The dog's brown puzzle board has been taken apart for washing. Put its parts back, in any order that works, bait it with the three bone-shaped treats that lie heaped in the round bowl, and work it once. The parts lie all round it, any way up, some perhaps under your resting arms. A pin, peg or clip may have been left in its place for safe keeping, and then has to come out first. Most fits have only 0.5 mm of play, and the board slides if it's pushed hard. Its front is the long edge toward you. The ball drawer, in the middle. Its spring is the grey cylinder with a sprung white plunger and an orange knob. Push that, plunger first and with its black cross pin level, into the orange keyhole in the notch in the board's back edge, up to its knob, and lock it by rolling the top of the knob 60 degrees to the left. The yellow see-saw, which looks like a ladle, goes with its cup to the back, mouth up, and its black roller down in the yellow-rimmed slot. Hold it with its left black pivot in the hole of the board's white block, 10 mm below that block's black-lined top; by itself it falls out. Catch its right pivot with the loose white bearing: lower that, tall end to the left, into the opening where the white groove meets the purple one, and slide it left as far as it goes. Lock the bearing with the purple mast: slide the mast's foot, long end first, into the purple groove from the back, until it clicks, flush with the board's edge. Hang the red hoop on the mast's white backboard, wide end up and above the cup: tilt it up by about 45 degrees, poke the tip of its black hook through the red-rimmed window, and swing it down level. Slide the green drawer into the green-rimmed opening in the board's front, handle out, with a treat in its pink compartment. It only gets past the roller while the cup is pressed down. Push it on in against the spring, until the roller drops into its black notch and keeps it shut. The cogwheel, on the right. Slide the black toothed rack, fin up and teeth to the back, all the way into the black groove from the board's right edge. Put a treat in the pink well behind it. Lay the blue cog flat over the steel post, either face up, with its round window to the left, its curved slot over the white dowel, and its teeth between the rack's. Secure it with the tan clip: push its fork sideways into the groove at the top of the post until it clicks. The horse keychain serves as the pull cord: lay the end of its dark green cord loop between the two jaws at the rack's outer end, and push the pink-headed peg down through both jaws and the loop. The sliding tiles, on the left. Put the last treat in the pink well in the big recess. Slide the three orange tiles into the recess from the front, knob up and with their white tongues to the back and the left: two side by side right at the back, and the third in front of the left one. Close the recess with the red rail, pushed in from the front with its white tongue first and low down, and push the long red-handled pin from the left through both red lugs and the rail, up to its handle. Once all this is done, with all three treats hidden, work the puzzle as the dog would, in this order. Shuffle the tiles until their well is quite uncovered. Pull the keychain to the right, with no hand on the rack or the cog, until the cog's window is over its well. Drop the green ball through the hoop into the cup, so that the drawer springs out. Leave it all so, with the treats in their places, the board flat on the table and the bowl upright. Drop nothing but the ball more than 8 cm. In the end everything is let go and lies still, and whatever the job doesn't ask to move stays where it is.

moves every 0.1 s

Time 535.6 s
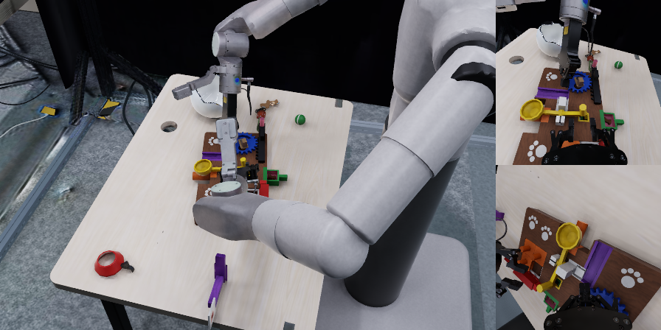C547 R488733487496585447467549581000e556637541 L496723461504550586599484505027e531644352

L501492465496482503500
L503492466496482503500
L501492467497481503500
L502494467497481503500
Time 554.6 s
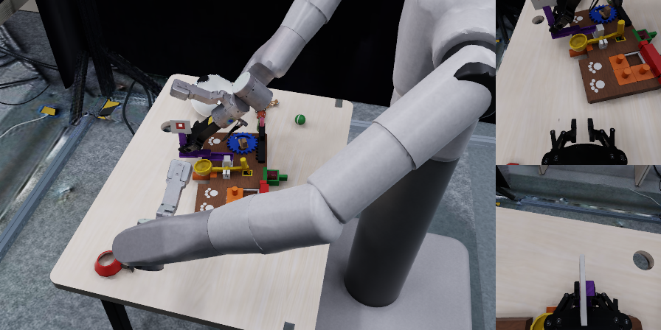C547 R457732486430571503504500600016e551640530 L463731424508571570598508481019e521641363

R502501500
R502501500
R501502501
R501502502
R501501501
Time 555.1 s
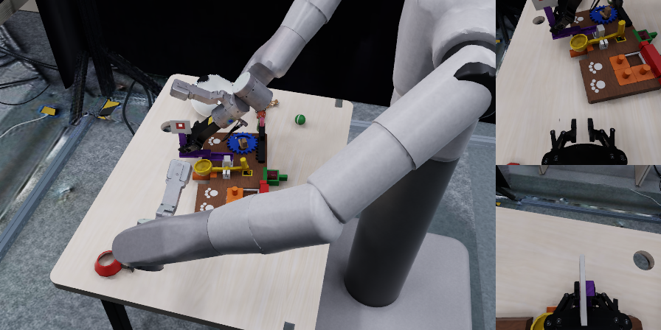C547 R457732486430571503504500600016e551640530 L463731424508570571598509481019e521641363

R501501501
R501501501
R501502501
R501502501
R502501501
R502501500
R502501500
R501502502
R501502501
R501501501 L510497511500504501494
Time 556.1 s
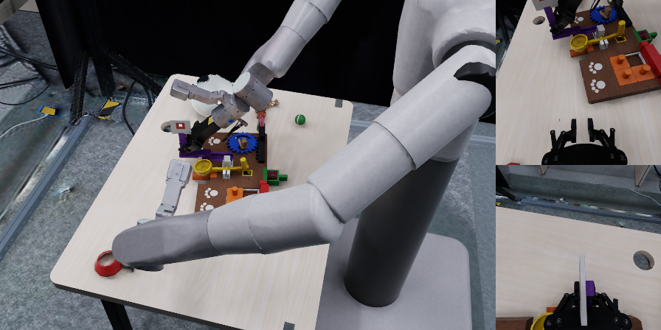C547 R457732486430571503504500600016e551640530 L463731425508570571598509480018e521641363

R501501501 L520494522500509502494
R501501501 L526492528500513502500
R501502501 L516494517500508501500
R501502501 L515496516500508501495
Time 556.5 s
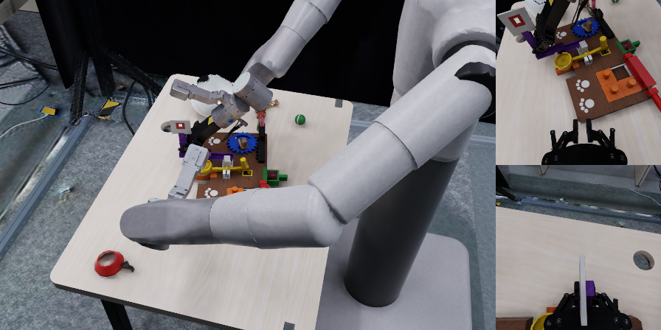C547 R457732487430571503504500600016e551640530 L471728434516570569594511468012e521639362

R502501501 L520498520500511502495
R502501500 L526496528501513503500
R502501500 L517497519501508502500
R501502502 L516500518500508502500
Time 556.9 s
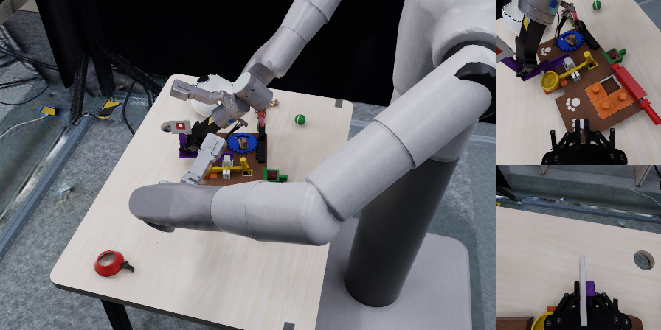C547 R458732486430571502504500600016e551640530 L478727441523570568589514456006e521639362

R501502501 L520503521500511502500
R501501501 L526502530501514502500
R501501501 L516502517500508501500
R501501501 L516500518500508502494
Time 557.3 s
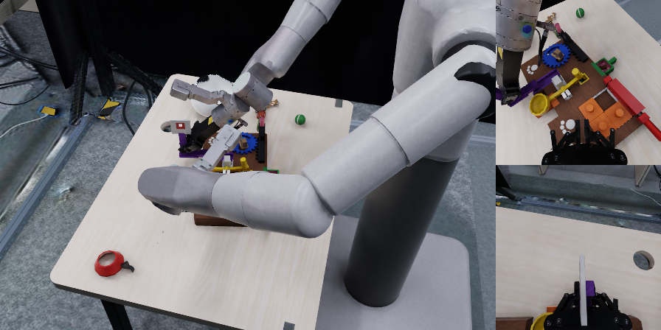C547 R457732486430571503504500600016e551640530 L486728450531571564581516444004e519640367

R501502501 L520501521500510502494
R501502501 L527500530501513502500
R502501501 L524507526501512502500
R502501500 L520511521501510502500
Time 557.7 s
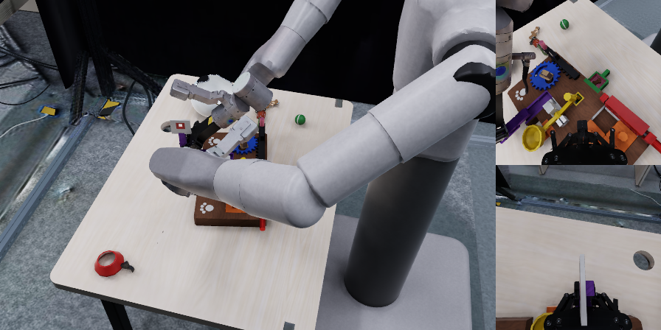C547 R458732486430571502504500600016e551640530 L495729460538571559571519432000e518642373

R501501500 L515513515500508502500
R501502502 L512511512500506501500
R501502501 L509508509500504501500
R501501501 L505510504
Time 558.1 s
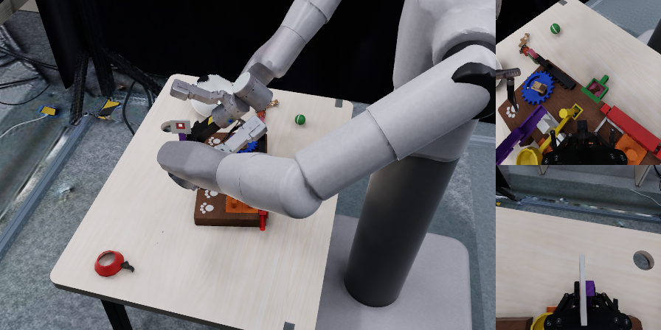C547 R457732486430571503504500600016e551640530 L499733464541571557565520427000e517644378

R501501500 L502511500
R502501500 L500511499
R502501500 L500509499
R501501501 L500506499
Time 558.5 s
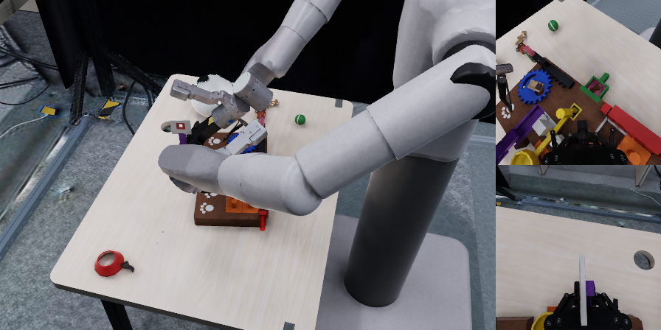C547 R458732486430571502504500600016e551640530 L500736464541571557565521427000e518645381

R501502501 L501504499
R501502501 L501503499
R501501501 L501504499
L500504499
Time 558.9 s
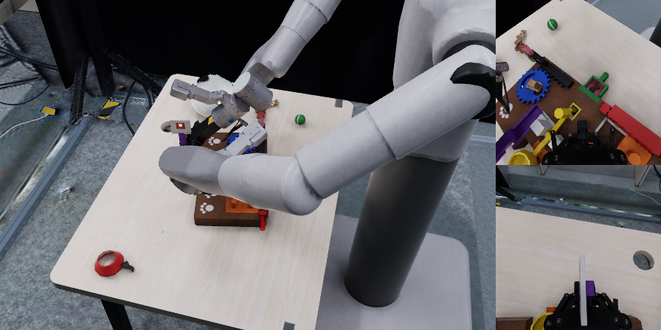C547 R457732487430571503504500600016e551640530 L500737464541571557565521427000e518646381

R501501500 L500504499
R501501500 L500504499
R501502500 L501505499
R501502500 L501505499
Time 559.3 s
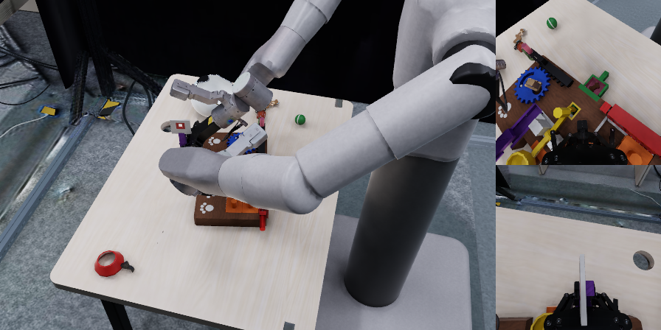C547 R457732487430571503504500600016e551640530 L500738464541571557565521427000e518646382

R502501500 L501504499
R502501500 L500503499
R502501501 L500503499
R501502502 L501503498
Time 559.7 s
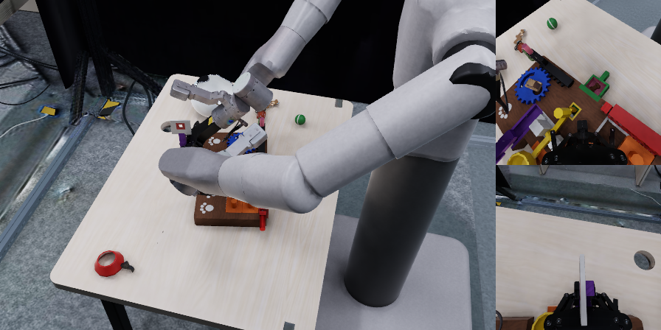C547 R458732486430571502504500600016e551640530 L499738465541571557565521427000e518646383

R501502502 L501503498
R501502502 L501503498
R501501501 L501503498
R501501501 L501503498
R501501501 L501503498
R501501501 L501503498
R501501501 L501503498
L501503498
L501503498
L501503498
L501503498
L501503498
R502502500504500500490 L501503498
R503504500508500500490 L501503498
R502504495505499500490 L501503498
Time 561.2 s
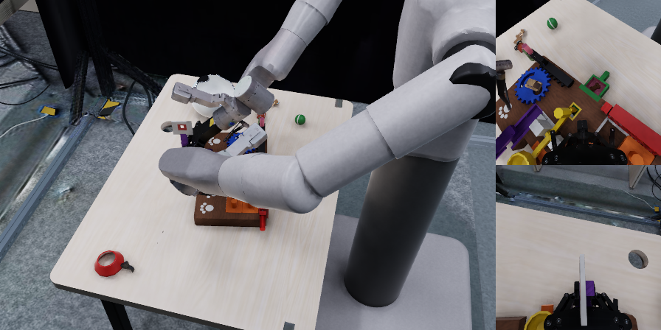C547 R459733487430571507504494600016e551640529 L499738465541571557565521427000e518646383

R500503494 L501503498
R499502498 L501503498
R499502499 L501503498
R499501498 L501503498
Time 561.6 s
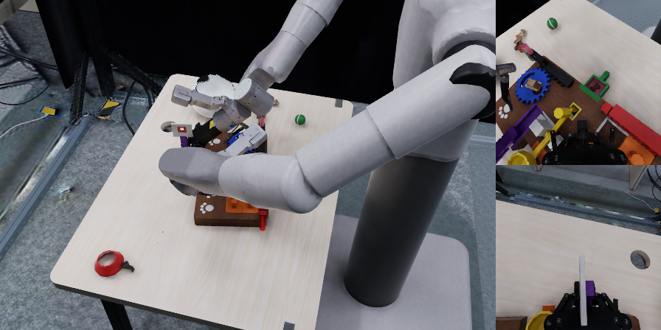C547 R458734487430571507503493600016e551641527 L499738465541571557565521427000e518646383

R500501497 L501503498
R501501497 L501503498
R501501496499500500490 L501503498
R501501496 L501503498
R501502495 L501503498
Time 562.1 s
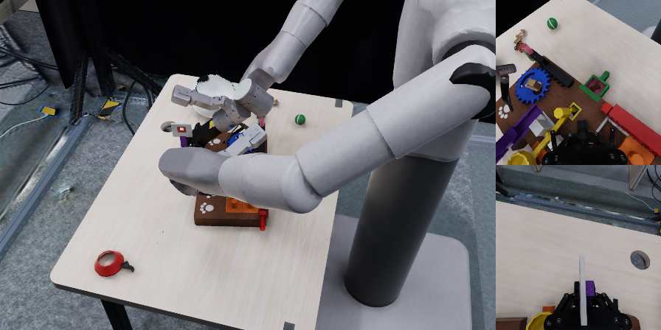C547 R458734487429570508504493600016e551641527 L499738465541571557565521427000e518646383

R501502496497500499490 L501503498
R501503497496500499490 L501503498
R501503500496500500490 L501503498
R500502500496500500490 L501503498
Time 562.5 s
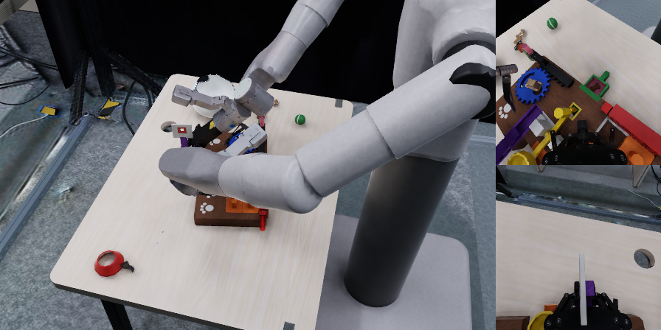C547 R458735486430571504503497600016e551641528 L499738465541571557565521427000e518646383

L501503498
L501503498
R500501500498500500490e504505502 L501503498
Re505505503 L501503498
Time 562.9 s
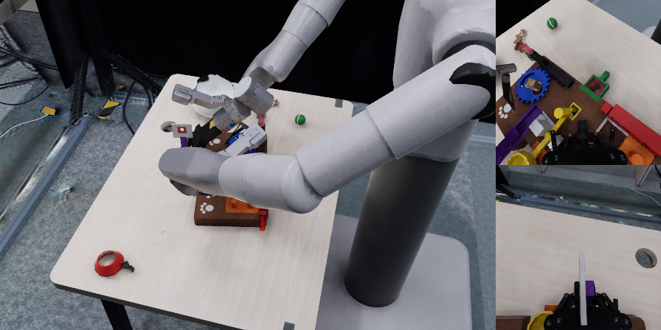C547 R458735486430571503503499600016e552642529 L499738465541571557565521427000e518646383

L501503498
L501503498
L501503498
L501503498
L501503498
L501503498
L501503498
L501503498
L501503498
L501503498
L501503498
L501503498
L501503498
R500500500500500501490 L501503498
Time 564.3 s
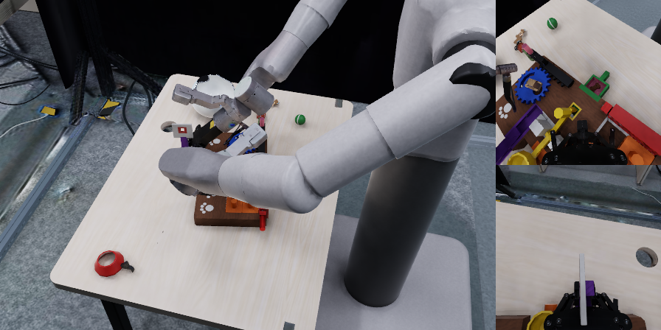C547 R458735486430571502503500600016e553643529 L499738465541571557565521427000e518646383

R501501500500500502490 L501503498
R503502500499500502490 L501503498
R504503500500500502490 L501503498
R504502500 L501503498
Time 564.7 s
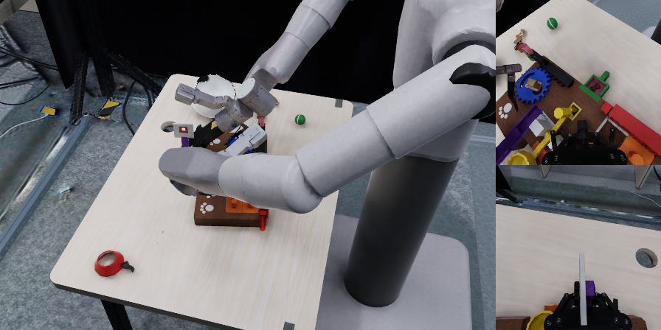C547 R459735486427569502503500600016e554643529 L499738465541571557565521427000e518646383

R504502500 L501503498
R503501500 L501503498
R503501500 L501503498
R502501500 L501503498
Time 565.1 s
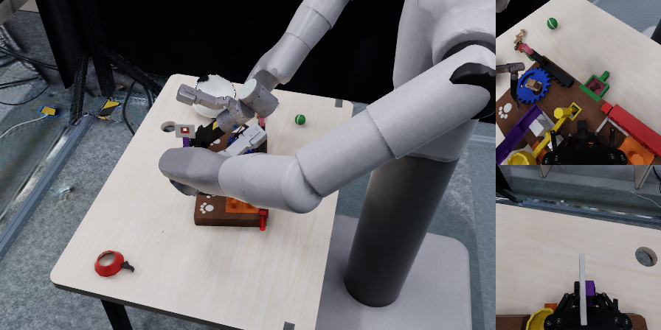C547 R459736486427569502503500600016e554644530 L499738465541571557565521427000e518646383

R501502500500500499490 L501503498
R501502500 L501503498
R501502500 L501503498
R502502500500500498490 L501503498
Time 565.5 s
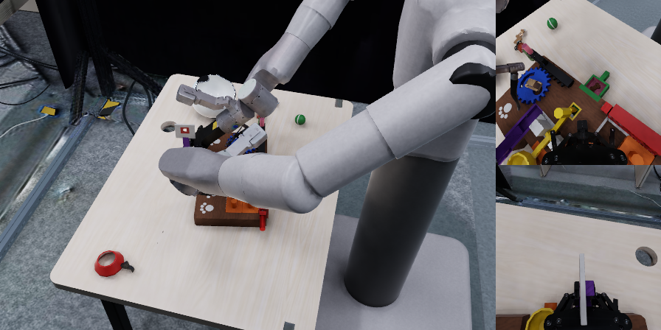C547 R459736486428569502503500600016e554644530 L499738465541571557565521427000e518646383

R501502500 L501503498
L501503498
L501503498
L501503498
R501501500500500498490 L501503498
